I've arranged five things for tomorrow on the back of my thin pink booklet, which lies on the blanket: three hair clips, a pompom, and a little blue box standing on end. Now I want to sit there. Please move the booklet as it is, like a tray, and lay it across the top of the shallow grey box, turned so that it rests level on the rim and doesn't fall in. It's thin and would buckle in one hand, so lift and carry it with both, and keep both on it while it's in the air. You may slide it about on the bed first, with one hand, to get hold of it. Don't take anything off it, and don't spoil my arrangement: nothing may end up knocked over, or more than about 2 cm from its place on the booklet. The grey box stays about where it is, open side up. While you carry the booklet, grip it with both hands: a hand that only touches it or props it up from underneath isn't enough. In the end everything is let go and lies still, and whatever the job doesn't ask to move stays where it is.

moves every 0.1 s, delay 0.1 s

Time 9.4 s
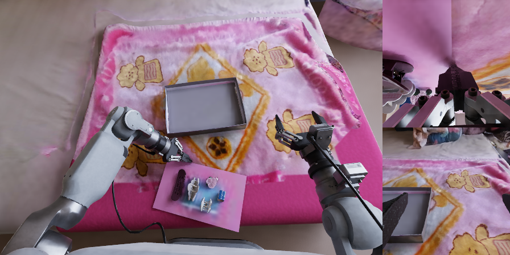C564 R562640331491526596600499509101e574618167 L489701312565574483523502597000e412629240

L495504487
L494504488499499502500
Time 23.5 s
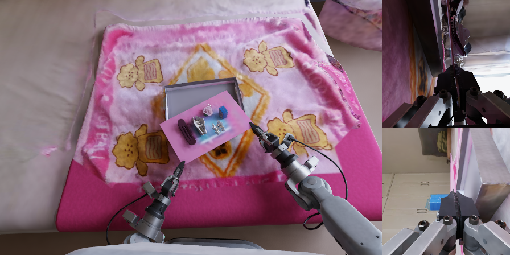C564 R540683348439502580501600498002e600628216 L484683312547502588501400502002e422621184

R502496536501495500499 L511496525501495499499
R502496536501495500499 L510497526501495499499
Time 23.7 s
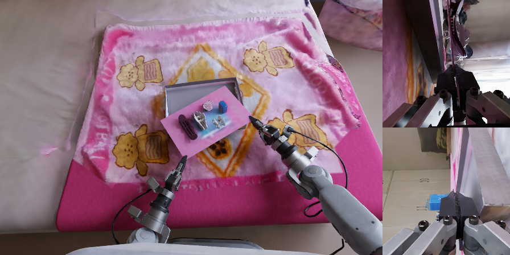C564 R541682357436502577501600499002e599629225 L486682319543502590500400502002e426624186

R502499536500495500499 L511498525500495500499e508512517
R502499536500495500499 L511498526500495500499e505512519
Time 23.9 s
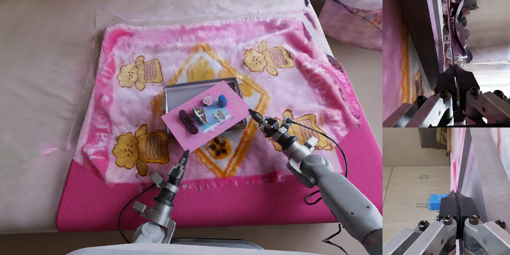C564 R541682362434502575502600498002e598629232 L488683322540503592500400503002e427626188

R501499522500497500499 L508498516
R501500519500497500499 L507500513501498500499
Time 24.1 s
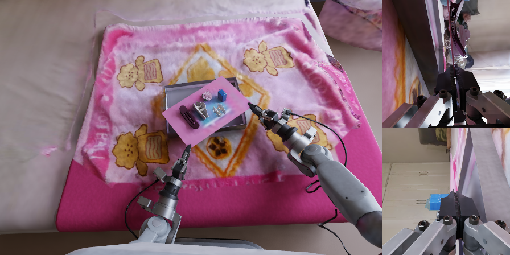C564 R541682368432502573502600499002e596629238 L489682327537502593500400503002e429628191

R500503519499497500499e498492533 L507503513500497500499
R501501522500497500499e498490535 L508500516500497500499e501508516
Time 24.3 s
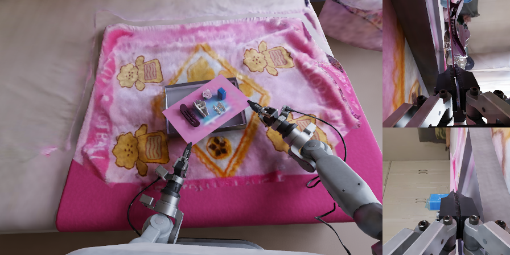C564 R541683372430503572502600498002e596627244 L490683329535503594500400503002e430629193

R501499513 L506499510e493505515
R501502510499498500499 L505501507500500500499
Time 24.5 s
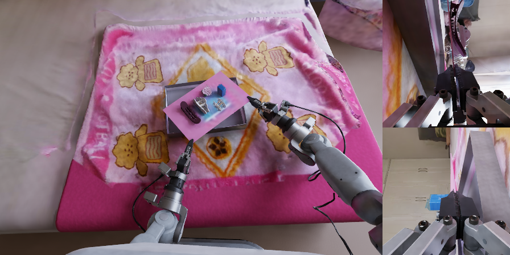C564 R542683375429503570502600498002e595626249 L491683332533503594500400503002e430630195

R500504509 L505503506500499500499
R500502510 L504502508
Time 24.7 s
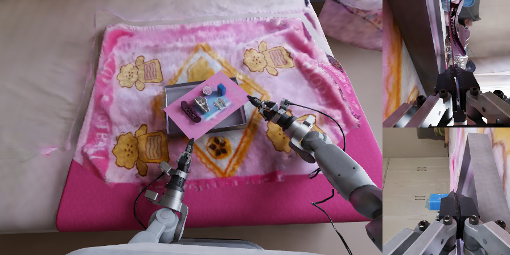C564 R542684376428504569503600497002e594626252 L491684333533504594501400504002e430631196

R500501509500499500499 L504502507500499500499e495503513
R500501508e498493518 L504501506e492503514
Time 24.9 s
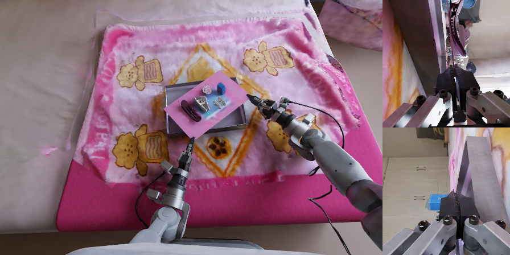C564 R542685378428504569503600497002e593625256 L492685334531504595500400504002e430631198

R500501508500499500499e498492518 L505500505500500500499
R500502507 L504502505
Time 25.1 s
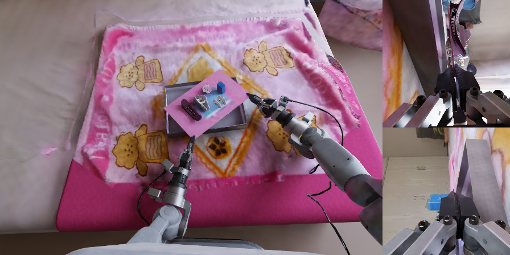C564 R542685380427504569503600497002e592624259 L492685335531505595501400505003e429632200

R500501507499499500499 L504501505500499500499
R500500504 L503500503e496502508
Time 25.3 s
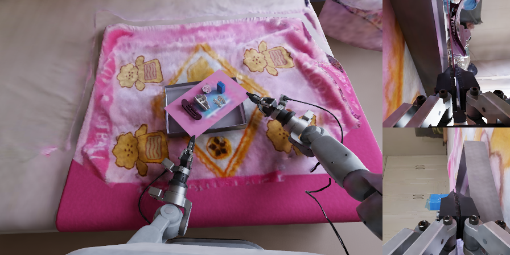C564 R542686381427505568504600496002e591623262 L493686336530505595500400505003e429632201

R500498502 L503499501e494501507
R499498500 L502498500
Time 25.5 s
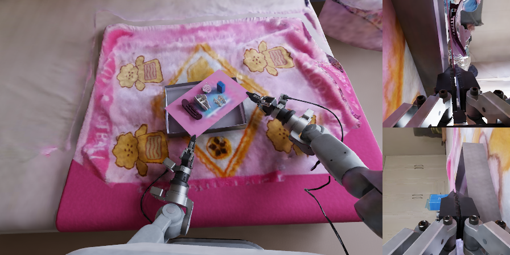C564 R542686381427506568504600496002e591623262 L493686336530505595500400505003e429632202

R499497500 L501498500
R498497500 L501498500
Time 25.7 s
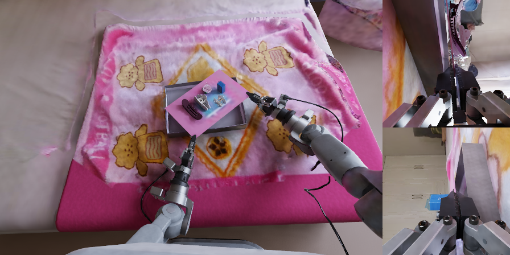C564 R542686381427505568504600496002e591623262 L493686336530505595501400505003e428632202

R499497501 L502498500
R500498500 L502498500
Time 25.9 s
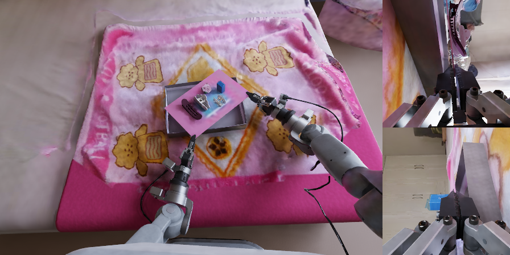C564 R542686381427505568504600496002e591623262 L493686336530505595501400505003e428632202

L502499500
L502499500
hold
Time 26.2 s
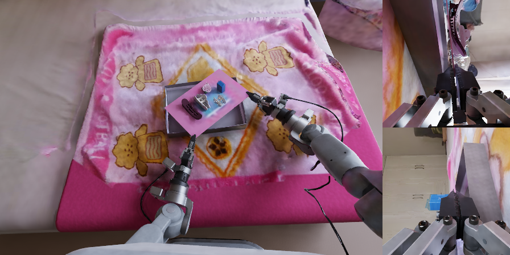C564 R542686381427505568504600496002e591622262 L493686336530505595501400505003e428632203

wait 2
R499503500499499499499 L502503498499500500499
R499506500499498498499 L503506497498499501499
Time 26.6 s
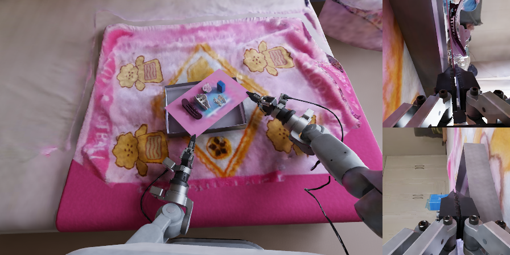C564 R542686381426506568504600496002e590622263 L493686336530505595501400505003e428632202

R499507500498498498499 L503507497497499501499
R498508500498499498499 L501507498497499501499e495500505
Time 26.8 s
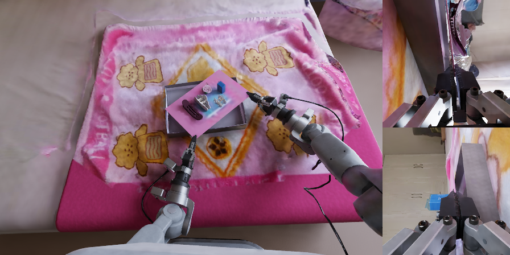C564 R542687381426507567505600495002e590622263 L494687336529507595501400507003e428632203

R498508499498500498499 L500508499497499501499e492500507
R498508499498500498499 L501508499
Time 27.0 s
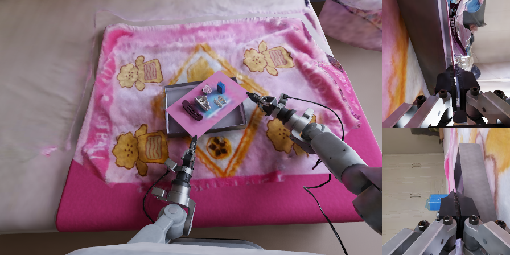C564 R542688382426508567506600494002e590622264 L494688336529508595502400508003e427632204

R498507498498499498499 L500509499497500500499
R498509498498499497498e503496504 L500511499496500501499
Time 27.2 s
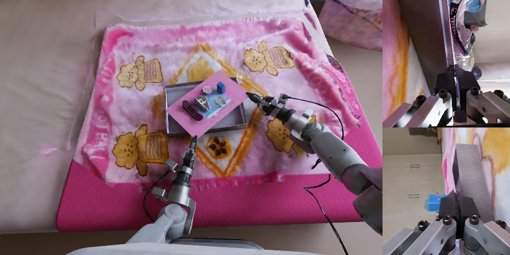C564 R542689382426509567506600493003e590622264 L494688336529508595502400508003e427632204

R498507498 L500510499497500501498
R498506496 L499507498
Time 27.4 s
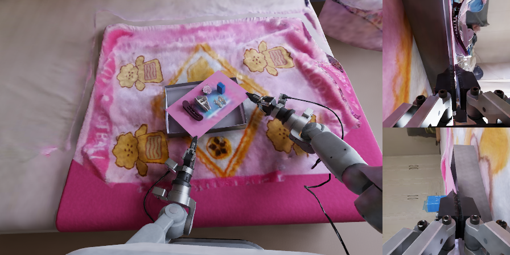C564 R542689382427510567507599493003e591621264 L494689336529510595502400509003e427632204

R498505496 L499507498e496499503
R498505496 L499507498e496499503
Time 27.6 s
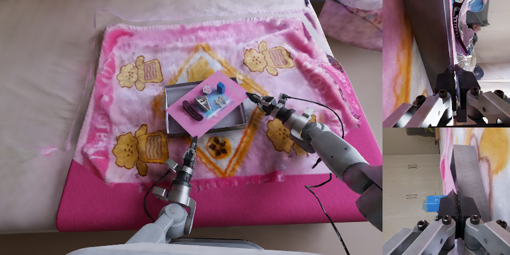C564 R542689382426510567508599493003e591621264 L494689336529509595502400509003e426632205

R498506496 L499507498
R498506496 L499507498
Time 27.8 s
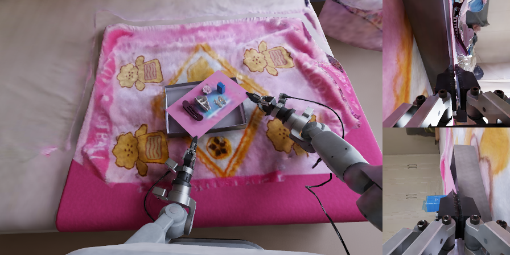C564 R542689382426510567508599493003e591621264 L494689336529509595502400509003e426632205

R499506496 L499507498
R498506497 L499507498
R498506497499499499524 L499506498498500500524
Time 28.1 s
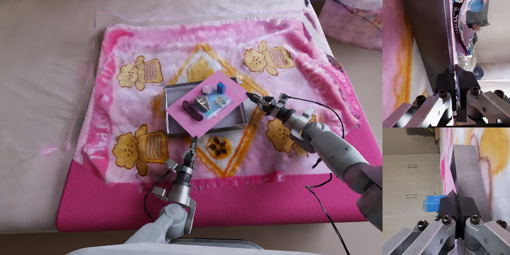C564 R542689382426511567508599493005e591621265 L494689336529510595502401510005e426632205

R498505497499499499524 L499506498498500500524
R500503499500500500518 L497503499499500500518
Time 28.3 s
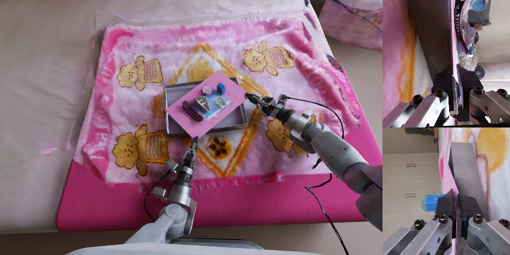C564 R541690381426511566508599492021e591621265 L495690335529511595502401511021e426632205

R503502500500501500505 L496502500499500500506
R503502500 L497501501
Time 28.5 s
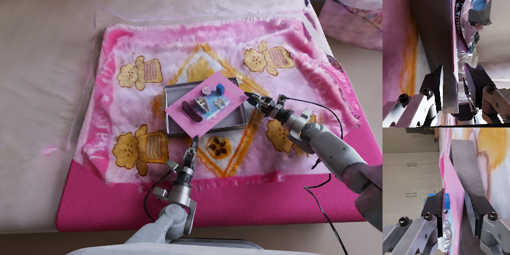C564 R541691381426511566508599492025e591621265 L494691335530512595503401511025e425632205

R503499501 L498499501
R504500501
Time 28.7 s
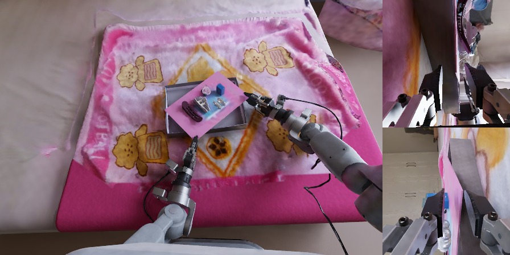C564 R541690381426511566508599492025e591621264 L494691335529512595503401511026e425632205

R503500500
R507499495 L497500492
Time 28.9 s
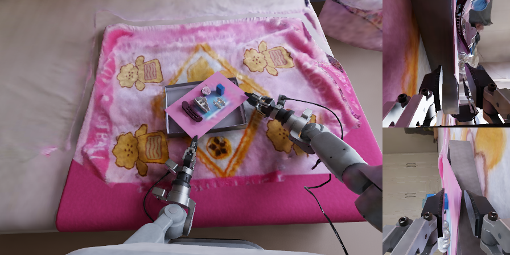C564 R541690381426511566508599492025e591621264 L494691335529512595502401511026e425632205

R512500490 L495500485
R520500482500500499505 L493500475
